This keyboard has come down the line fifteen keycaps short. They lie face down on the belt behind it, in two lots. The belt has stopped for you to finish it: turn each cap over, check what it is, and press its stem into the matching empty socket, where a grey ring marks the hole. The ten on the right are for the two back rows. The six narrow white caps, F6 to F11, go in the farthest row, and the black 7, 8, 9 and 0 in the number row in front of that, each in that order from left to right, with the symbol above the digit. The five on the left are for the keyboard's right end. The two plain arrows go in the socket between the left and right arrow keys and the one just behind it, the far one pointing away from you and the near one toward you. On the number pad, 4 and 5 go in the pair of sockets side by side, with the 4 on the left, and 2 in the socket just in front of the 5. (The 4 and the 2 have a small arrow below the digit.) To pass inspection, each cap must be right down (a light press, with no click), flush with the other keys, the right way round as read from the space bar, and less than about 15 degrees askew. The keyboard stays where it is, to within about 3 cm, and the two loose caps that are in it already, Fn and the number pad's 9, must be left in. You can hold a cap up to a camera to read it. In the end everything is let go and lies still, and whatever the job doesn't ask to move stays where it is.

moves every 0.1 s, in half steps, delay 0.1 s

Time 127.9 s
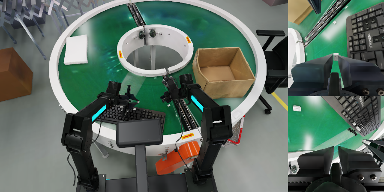C555 R518715394440574530427465441009 L484717389560573532481552417009

R565588516445534423500 L482582496441472573492
R559588509447530423500 L479576488445478571492
R540570500461520442500 L477562484461484551492
R527554492471514459500 L478550482475490532492
R512524495486508481500 L483524488489494515492
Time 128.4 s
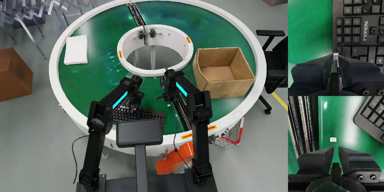C555 R529735398494600503406495467009 L483734390514599506480509402009

R506506499495504491500 L488508495495496508492
R502496500 L492500495498498504492
L492500495
L492500495
L492500495
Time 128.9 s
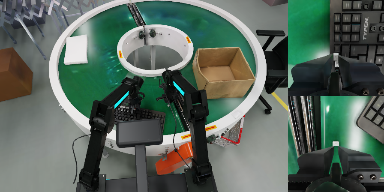C555 R530736398500600499405500469009 L482736390511599504481506402009

L494500495
hold
hold
hold
hold
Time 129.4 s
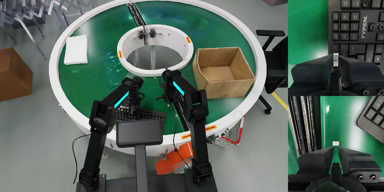C555 R530736398500600499405500469009 L482736389509600503481504402009

R500508500 L500504500
R500514500 L500508502
R500520502 L500510502
R500520502 L500510502
R500514502 L500510500
R500508502 L500508500
R500508502 L500508500
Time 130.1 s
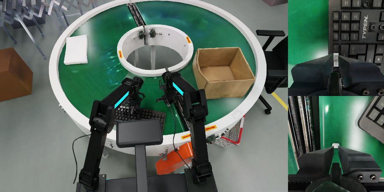C555 R530740398500600499405500469009 L482737389509600503481505402009

R502510500 L500508502
R502512500 L500510502
R502510500 L500508500
R502508500 L500504500
R502506500 L500506500
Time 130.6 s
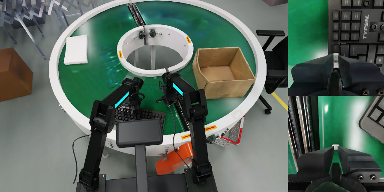C555 R530741398500600499405500469009 L482738389509600503481505402009

R502504502 L500508500
L500506500
L500504502
hold
hold
hold
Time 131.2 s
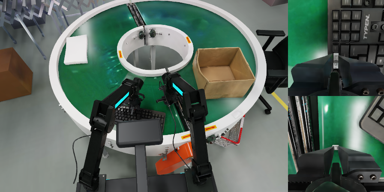C555 R530742398500600499405500469009 L482739389509600503481505402009

hold
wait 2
R500502500500500500491 L500502500498500502514
R500500500500500500491 L500502500498500502505
R498500498
L498498496
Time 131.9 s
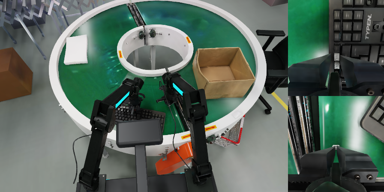C555 R531742398501600499405500470003 L482739390509600503481504402016

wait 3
R498482498 L500494498
R496464498500500502498 L500492498
R487430493514502523498 L500488500
R476406494528504545498 L502484500
R457382490540502570498 L502470502509502491500
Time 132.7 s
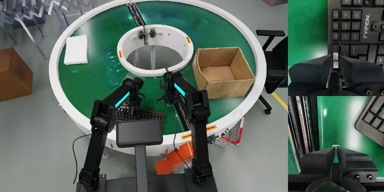C555 R529735395493600502405494471003 L481738389508600501481503402014

R441374483547498582498 L502460504516504483500
R424366471548490591498 L507436507533514463500
R418364473548484593498 L509424507549522448500
R415362464546478592497 L509408507564532437511
R415360460546472592497 L513400509574538432511
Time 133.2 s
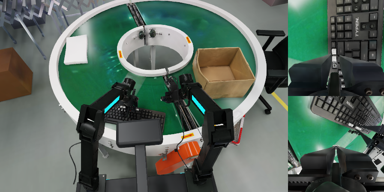C555 R516709387434569528426447459003 L480728386530593519478526406016

R419364459543468584497 L512396503578542435507
R425368457541468576497 L510392499580544437500
R435382460537470561497 L509388493584548441500
R443392463536472551497 L505386486587550446500
R451404464532474543497 L504384480589550452500
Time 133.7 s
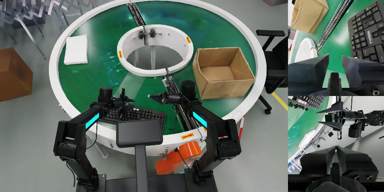C555 R498685377403512521477432431003 L479709384576548543482579441025

R453414462529474539497 L500384474588550456500
R465424467525478532497 L500402474575544467500
R473438469520482526497 L498422472562536475500
R485458483513492515497 L500450480537522487500
R495474491507496507497 L501472484520512496500
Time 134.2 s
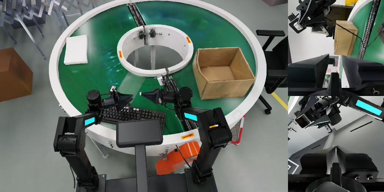C555 R489671370401485504506442419003 L478691381595503531499600492025

R500486500 L501486490508506499500
R502488500 L501490492508504499500
R502490500 L501490492508504501500
R502490500 L501492492508504501500
R502492500 L501494494506502501500
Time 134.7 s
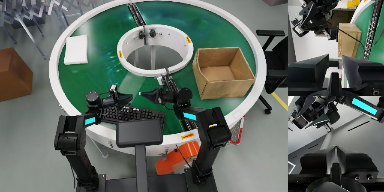C555 R489670370401483503507443418003 L478689380596501529501600496025

R500494500 L500494498
R500496500 L500496498
hold
hold
hold
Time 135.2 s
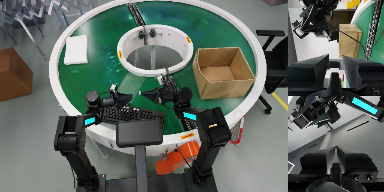C555 R489669370401483503508443418003 L478688379596500528500600498025

hold
R502506504476498498497 L506500501504506500500
R501514508452496498497 L512500503508510501500
R503524514424492495497 L520500506514514503500
R503532516408490494497 L526498504518518504500
R502536518398488493497 L528500502520520504500
R503536516396488495497 L528504500520520504500
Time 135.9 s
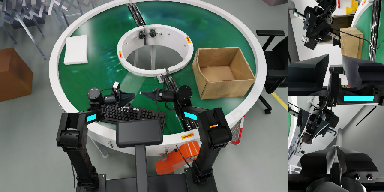C555 R489672372401488505508413452003 L481688380598499519499600508025

R503536516396488495497 L524502500518518504500
R503536516396486495497 L520502500514514503500
R501536516396486495497 L510504501506508503500
R501536514396486495497 L504504500
R501536514396486495497 L502504502
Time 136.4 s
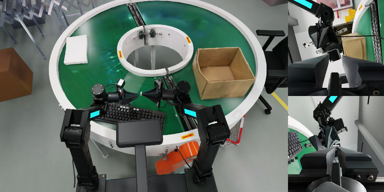C555 R490679376400495503505405530003 L485688380600500508498598519025

R501536514394486495497 L502504502
R499536512394488493497 L502502502
R497534512396488493497 L502504502
R491528507408488494497
R486522503420490497497
